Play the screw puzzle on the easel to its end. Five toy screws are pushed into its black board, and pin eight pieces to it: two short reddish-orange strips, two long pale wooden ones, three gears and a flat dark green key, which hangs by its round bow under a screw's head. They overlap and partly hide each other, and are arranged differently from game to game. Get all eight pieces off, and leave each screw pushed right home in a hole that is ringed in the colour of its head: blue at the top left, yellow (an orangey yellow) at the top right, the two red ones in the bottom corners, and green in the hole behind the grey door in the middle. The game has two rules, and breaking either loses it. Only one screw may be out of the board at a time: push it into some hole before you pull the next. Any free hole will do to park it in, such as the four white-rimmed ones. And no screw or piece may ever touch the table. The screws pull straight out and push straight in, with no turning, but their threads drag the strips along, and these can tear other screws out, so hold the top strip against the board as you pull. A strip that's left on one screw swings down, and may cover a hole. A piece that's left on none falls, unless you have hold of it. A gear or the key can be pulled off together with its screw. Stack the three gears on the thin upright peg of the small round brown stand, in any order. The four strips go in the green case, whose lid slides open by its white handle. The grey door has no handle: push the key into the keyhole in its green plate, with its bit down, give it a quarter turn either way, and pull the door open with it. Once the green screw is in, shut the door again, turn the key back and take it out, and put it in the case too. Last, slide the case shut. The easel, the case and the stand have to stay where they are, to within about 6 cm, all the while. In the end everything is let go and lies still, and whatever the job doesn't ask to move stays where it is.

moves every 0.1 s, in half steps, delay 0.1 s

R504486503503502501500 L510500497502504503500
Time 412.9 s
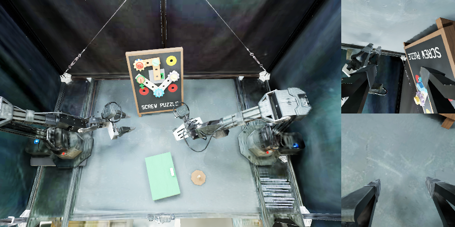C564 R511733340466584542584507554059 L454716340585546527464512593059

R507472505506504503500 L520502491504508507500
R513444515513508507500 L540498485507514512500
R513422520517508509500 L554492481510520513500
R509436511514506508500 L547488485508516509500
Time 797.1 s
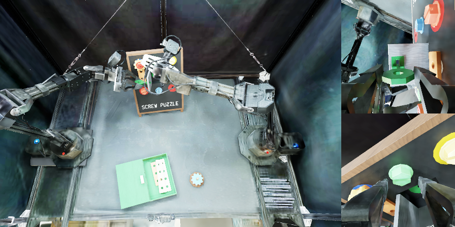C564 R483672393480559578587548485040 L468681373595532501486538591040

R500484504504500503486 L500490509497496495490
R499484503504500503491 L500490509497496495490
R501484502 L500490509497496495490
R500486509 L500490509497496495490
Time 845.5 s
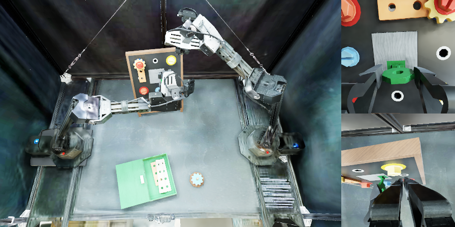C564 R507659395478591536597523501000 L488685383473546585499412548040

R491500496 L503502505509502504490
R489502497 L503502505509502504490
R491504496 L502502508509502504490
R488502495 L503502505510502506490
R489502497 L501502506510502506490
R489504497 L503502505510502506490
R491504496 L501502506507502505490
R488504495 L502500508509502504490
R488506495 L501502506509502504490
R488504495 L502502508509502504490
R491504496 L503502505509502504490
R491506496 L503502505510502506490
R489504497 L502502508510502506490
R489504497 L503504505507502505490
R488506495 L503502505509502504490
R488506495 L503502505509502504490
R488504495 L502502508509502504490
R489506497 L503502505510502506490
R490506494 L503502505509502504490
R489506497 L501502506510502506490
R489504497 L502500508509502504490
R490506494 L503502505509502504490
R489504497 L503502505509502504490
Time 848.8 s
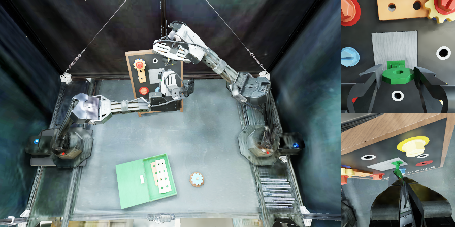C564 R495667386480594529595525484000 L488685383473546585499412548040

R471528484492506502500 L501502506510502506490
R480524493 L503502505509502504490
R486522503 L501504506507502505490
R488528507 L503502505509502504490
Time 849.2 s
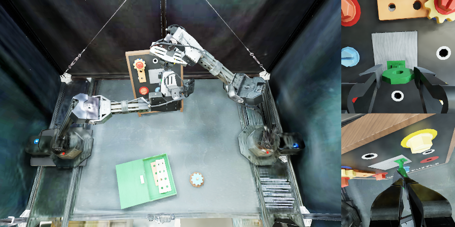C564 R493670385480594527595526480000 L488685383473546585499412548040

R489530504 L503502505509502504490
R491526505 L503500505509502504490
R493522504 L503502505509502504490
R493522504 L503502505509502504490
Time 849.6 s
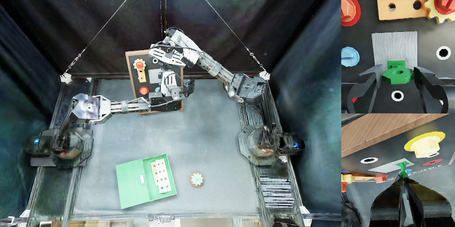C564 R491674386480594527595526480000 L488685383473546585499412548040

R494520506499502503500 L501504506507502505490
R494514501 L503500505509502504490
R497504499 L503502505509502504490
R497494495 L501502506509502504490
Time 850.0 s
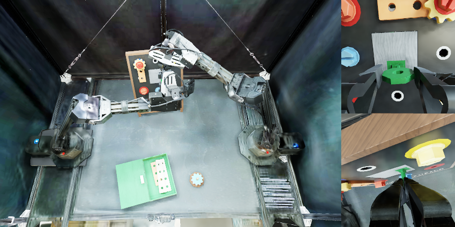C564 R491677388480594527595525480000 L488685383473546585499412548040

R497494495 L502502508510502506490
R497496495 L503502505509502504490
R495498496 L503502505509502504490
R494498494 L503502505509502504490
R494498494 L503502505510502506490
R495498496 L502500508509502504490
R495498496 L503504505507502505490
R497496495 L503502505509502504490
R494500494 L503502505509502504490
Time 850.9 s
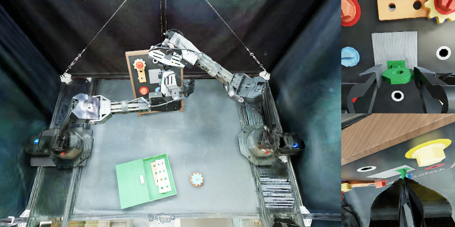C564 R491677388480594527594526479000 L488685383473546585499412548040

R495498496 L503502505509502504490
R496498497 L501502506509502504490
R497498495 L503502505509502504490
R495500496 L501502506510502506490
R498498497 L503502505510502506490
R498498497 L503502505509502504490
R496498493 L503500505509502504490
R497498495 L501502506509502504490
R497500495 L501502506510502506490
R498498497 L501502506509502504490
R497498495 L503502505509502504490
R497498495 L503502505509502504490
R497498495 L501502506510502506490
R496498493 L502500508509502504490
R497498495 L501502506509502504490
R498500497 L503502505509502504490
R497498495 L501502506510502506490
R498498497 L501500506509502504490
R497498495 L501500506509502504490
R498506497497498499500 L499506507508500507490
R501516497 L499514507508500509490
R500516500 L499514510508500509490
R498514501 L500514509507500508490
R494516501 L499514507507500508490
R493526504497498499500 L499514510507500508490
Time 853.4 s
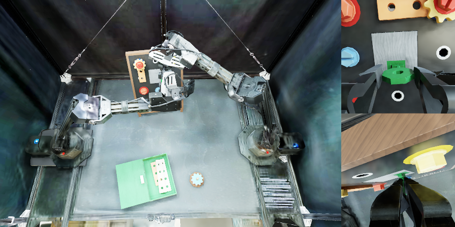C564 R491680389481595526594525479000 L488685383473546585500412548040

R492518507 L504510503507502505490
R493514508 L510510494507502505490
R498510517498500501500 L511508491507504505490
R505506520499502503500 L511508491507504505490
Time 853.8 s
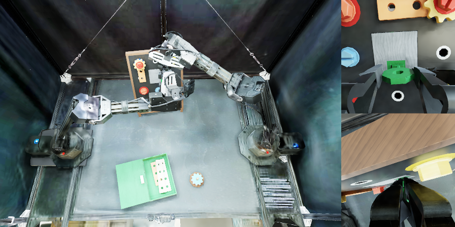C564 R490682390481595525595524479000 L488685383473546585500412548040

R507506526501504502500 L510508490507504505490
R510506526 L512508489507504505490
R513506532500506500500 L512508489507504505490
R517506539500508500500 L512508489507504505490
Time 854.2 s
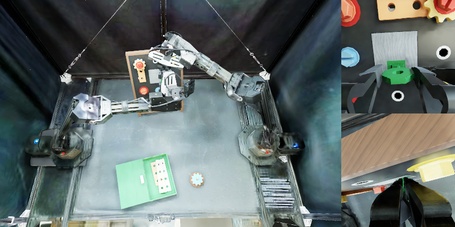C564 R490682390480595525595525479000 L488685383473546585500412547040

R519506542502508499500 L514508488507504505490
R521506546502510499500 L512510489507504505490
R522506547502510499500 L511506487507504505490
R521506546502510499500 L512506489507504505490
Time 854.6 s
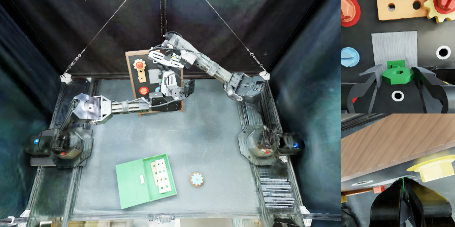C564 R490682390480595525595525479000 L488685383472546585500412547040

R522506543502508499500 L512508489507504505490
R523504545502510499500 L512508489507504505490
R521508546502510499500 L512508489507504505490
R520506544502508499500 L512506489507506505490
R520506544502508499500 L513506486507506505490
R521506546502510499500 L512506489506506503490
R521508546502510499500 L512508489507504505490
R521504546503510501500 L512508489507504505490
R521506546502510499500 L511508487506504503490
R521506546502510499500 L512504484506506503490
R521508546502510499500 L512500477506506503490
R521504546503510501500 L513496474508508502490
R521506546502510499500 L515494469508508502490
R521506546502510499500 L514494472508508502490
R521506546502510499500 L514490467508508502490
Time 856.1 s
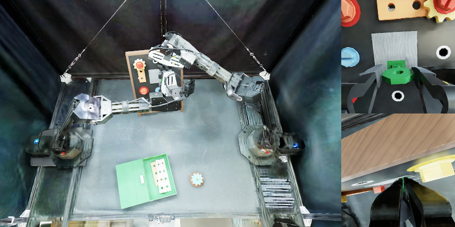C564 R490682390480595524595525479000 L488685383472546584500412548040

R521508546502510499500 L514486464508508502490
R521506546503510501500 L516486459508508502490
R521506546503510501500 L518484455507508501490
R521506546502508499500 L518484454507508501490
R521506546502510499500 L519478448507508501490
R521506546502510499500 L516476447510506501490
R521506546502510499500 L519482444508506502490
R523506545502510499500 L519488444509506504490
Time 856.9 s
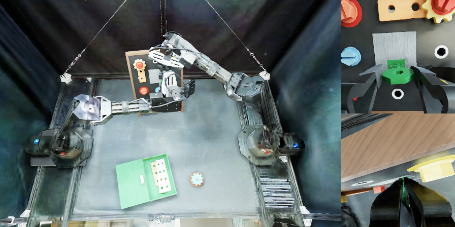C564 R490682390480595524595525479000 L488684381472546584500412548040

R521506546502510499500 L518492451509506504490
R521506546503510501500 L518486455511508503490
R521506546502510499500 L515478466512506500490
R523506545502510499500 L515476469513504502490
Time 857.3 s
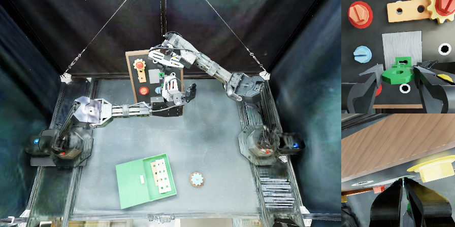C564 R490682390480595524595525479000 L489685376471548583502413550040

R521508546502510499500 L515476473513504499490
R521506546503510501500 L514482476513506499490
R521506546503510501500 L515482478513506499490
R522508547502510499500 L514480481513506499490
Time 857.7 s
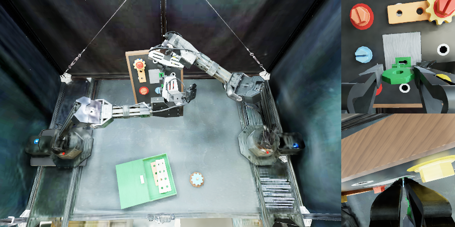C564 R490682390480595524595525479000 L489684375470548583501414550040

R523506545502510499500 L513482479513506499490
R521508546502510499500 L514482481514506501490
R521506546502510499500 L514482481513506499490
R523506545502510499500 L514482481513506499490
R523506545502510499500 L514482481513506499490
R521506546502510499500 L513482479513506499490
R521508546502510499500 L514482481514506501490
R521506546503510501500 L514482481513506499490
R523506545502510499500 L514482481513506499490
R523506545502510499500 L514482481513506499490
R521508546502510499500 L513482479513506499490
R521506546503510501500 L513482482514506501490
R521508546502510499500 L513482479513506499490
R522506547502510499500 L514482481513506499490
R521506546502510499500 L513482479513506499490
R520506544502510499500 L513482479513506499490
R521506546502510499500 L514482481514506501490
R521508546502510499500 L514482481513506499490
R521508546502510499500 L514482481513506499490
R521506546503510501500 L514480481513506499490
R521508546502510499500 L514482481513506499490
R513500523500504500500 L513478470512506498490
R501494497501500502500 L510470460511506491490
R501486493 L510478437507510484490
R499482489501500502500 L508486420503510477490
R500474484501498502514 L509498406499514473490
R500464479502498503506 L505508403497514470490
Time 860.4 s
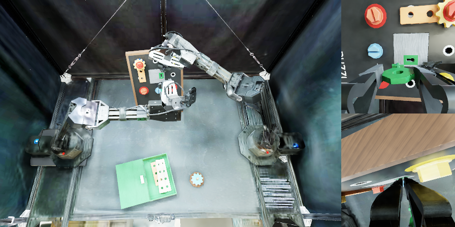C564 R491682390481595524595524479001 L489686368476553581494416554040

R499464478 L504504422499512473490
R496464468508496502500 L501508424499512473490
R493466463512494498506 L498514423500512470490
R494470464512494498507 L500512431501512474490
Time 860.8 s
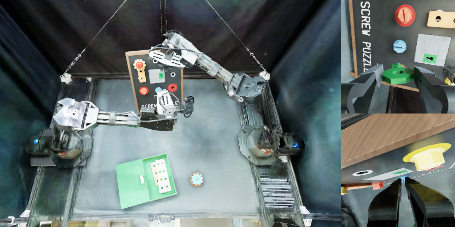C564 R491678388482595527595524480004 L489690356487563577482423561040

R488476463516492496511 L503516423499514473490
R487476464522492494507 L499522420497514470490
R488480466522492494500 L501518428499514473490
R483482461526490493507 L500516427498514471490
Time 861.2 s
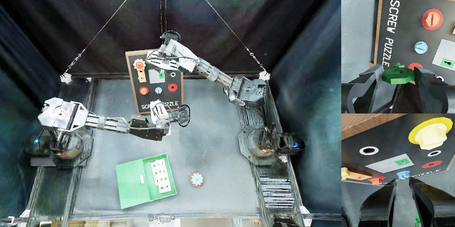C564 R490676383485592536597521487014 L488696344500570572472431567040

R481482462530488492507 L498522423497514470490
R483486466526490493500 L498520430499514473490
R480492468526488490507 L499522425499516473490
R477494472530488488507 L500528422499516469490
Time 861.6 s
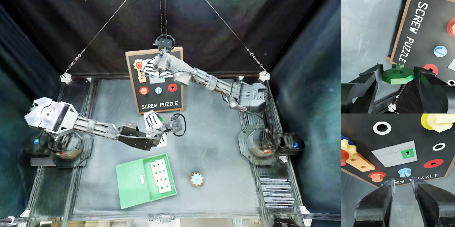C564 R487674378487586549598517496022 L487701334514574566463442573040

R476502474525490488500 L500522431500516472490
R471500473527488487507 L501522428499518473490
R468498476529486486507 L499524425498518471490
R470492480526488490500 L499522432499516473490
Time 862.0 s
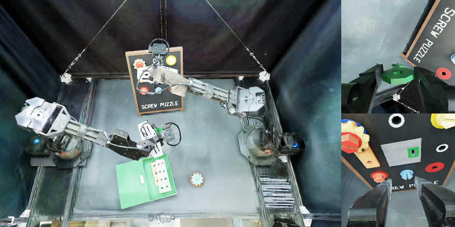C564 R484672375490578562599510504031 L486707323528575560456454577040

R467490482526488490507 L497524426499518473490
R462488485531488490507 L495530422498518471490
R465492487526490490500 L498526430500518472490
R466490489527490492507 L496530427501520474490
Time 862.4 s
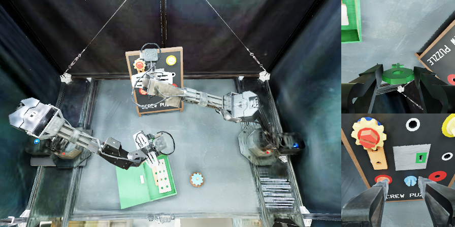C564 R479670373490567573599502511040 L485713313541574554452468581040

R465488494529488491507 L493536426500520475490
R466490496527490492500 L492538429501520477490
R466490505528488489507 L493542426499520473490
R462486510533486489507 L494552423500520470490
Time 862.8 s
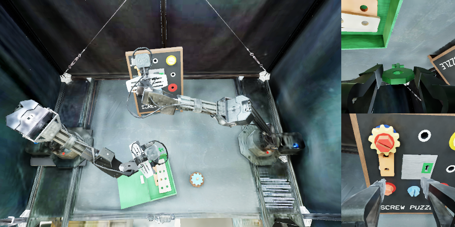C564 R475668373489556582598494517048 L484718303554569548449482584040

R470488508527488492500 L493546438503522477490
R471494518528490489507 L492552445505522481490
R473500526532488487506 L492556454504520482490
R478504522525490488500 L492548461507520487490
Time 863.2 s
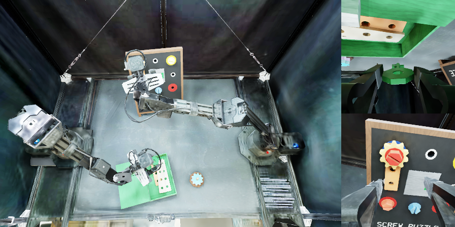C564 R470666377487542590597485521057 L483725296565563543449495586040

R482506529524492489500 L492542465509520492490
R485508531522494490500 L493538474509518495490
R485514531518494492500 L492534477510518497490
R491516528515496494500 L492524477511516499490
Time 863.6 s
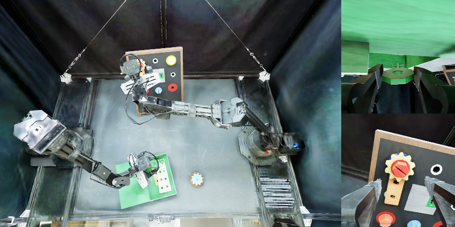C564 R467666381484530594594476524058 L483731294569560541450499587040

R493514525510498497500 L491516475511516499490
R494512522508498498500 L492512477509516500490
R495512516 L492510477510516501490
R495510512 L490512478510514501490
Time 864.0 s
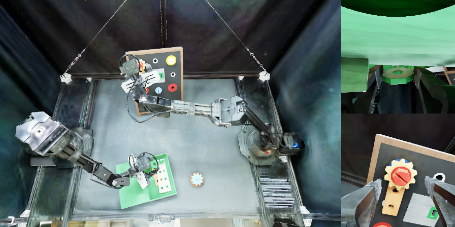C564 R466667385483525595593473524058 L483733294570559540451499587040

R496508509 L491510480510514501490
R497506506 L491510480510514501490
R497504504 L493508479509514500490
R498504501 L495504480508514498490
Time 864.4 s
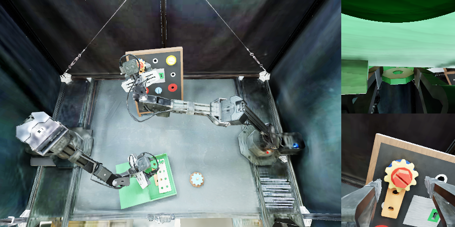C564 R466668386483524595593472524058 L483733294570559540450499587040

R497502499 L499496478507514496490
R496502497 L499498478508514498490
L497498479508514498490
L496498477508514498490
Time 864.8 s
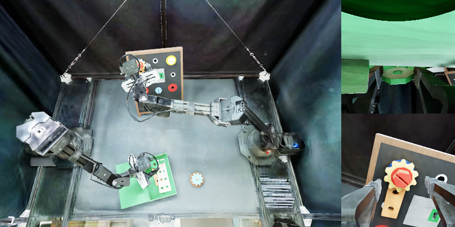C564 R466668386483524595593472524058 L483733294570559540451499587040

L495500475508514498490
L496498477508514498490
L497498479508514498490
L496498477508514498490
L496498477508514498490
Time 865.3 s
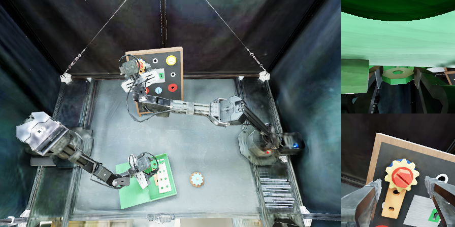C564 R466668386483524596593472524058 L483733294570559540450499587040

L496498477508514498490
L496498477508514498490
L496498477508514498490
L498498476508514498490
L496498477508514498490
L496498477508514498490
L496498477508514498490
L498498476508514498490
L496498477508514498490
L496498477508514498490
L496498477508514498490
L496498477508514498490
L496498477508514498490
L496498477508514498490
L498498476508514498490
L496498477508514498490
L497498479508514498490
L498498476508514498490
R501500502500498500500 L495488466510520497490
R505502504 L491480455513528495490
R504500503 L491490459513526495490
R505490502 L488508466512522498490
R505486502 L489514476511516499514
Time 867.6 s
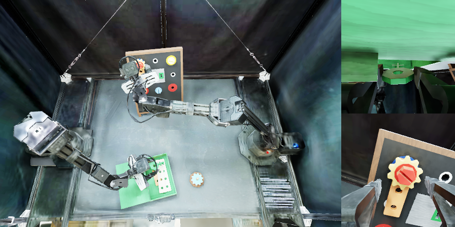C564 R465670386482524595593472525058 L483731292573558538455498589040

R506486503 L491518480509514500509
R509486504 L493514479509514500507
R509484504 L491512480510514501500
R505486502 L493502479509514500500
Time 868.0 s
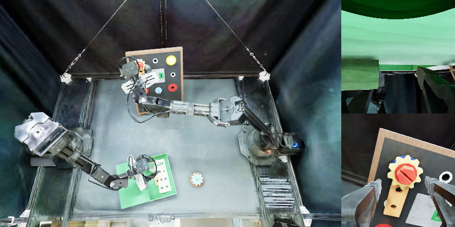C564 R465670386482524595592471525058 L483732292573557538455499589048

R505482502 L491492480506514499500
R505484502 L494478476508514498500
R505486502 L497462474507514496500
R505482502 L497448479508514498500
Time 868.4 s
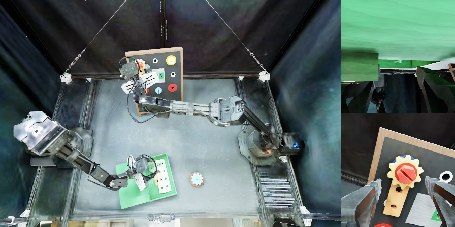C564 R465670386482524595592471525058 L482731292572558538455499589048

R505482502 L500438484508512498500
R505484502 L500438488510512501500
R505482502 L496444493510512506500
R505482502 L491458508515514515500
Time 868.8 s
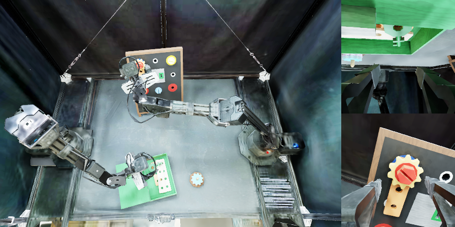C564 R465670386482524595592471525058 L482722292571559537457496590048

R505484502 L487468518519516521500
R506482503 L484480525522516527500
R505482502 L483486530524516530500
R505484502 L483488535527516531500
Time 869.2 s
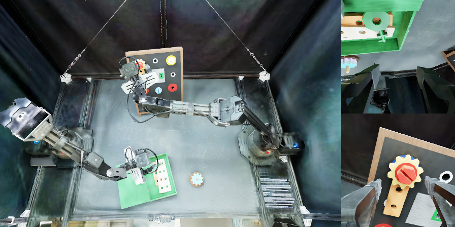C564 R465670386482524595592471525058 L479718297563567539463481591048

R505482502 L481488536528516533500
R506482503 L482490538526516534500
R505484502 L481490540526516534500
R505486502 L481492540527514535500
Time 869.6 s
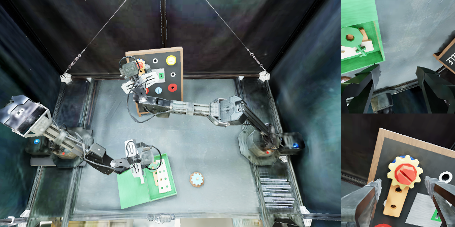C564 R465670386482524595592471525058 L475718305549575544476463590048

R505484502 L481496540529514536500
R505488502 L486494540529516536500
R505488502 L487492542530516538500
R505488502 L491486546530516538500
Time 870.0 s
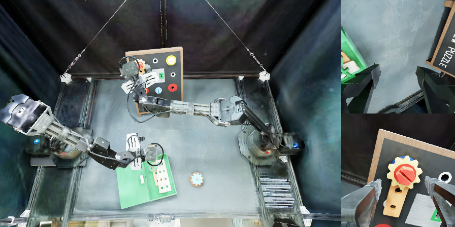C564 R465670386482524595593471525058 L471717313533579551492449585048

R505490502 L496482546532516537500
R506490503 L497478548531516535500
R505488502 L499478547531516535500
R504490503 L500476548532516537500
